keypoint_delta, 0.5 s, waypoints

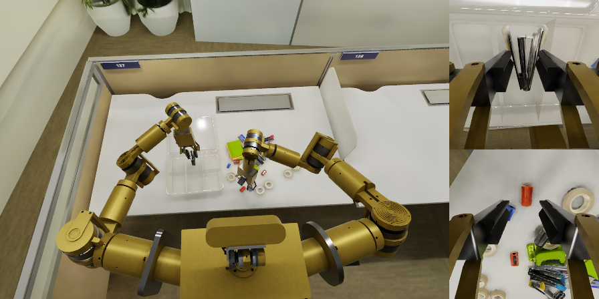R 99 1202 424, 1 100 2, -75 0 66, 39. L -178 1171 579, 9 99 -6, 99 -8 14, 30. Camera 1266, 0 89 47, 100 1 0

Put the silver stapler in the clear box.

R499507504499500490495501500 L499512501473502494533497503
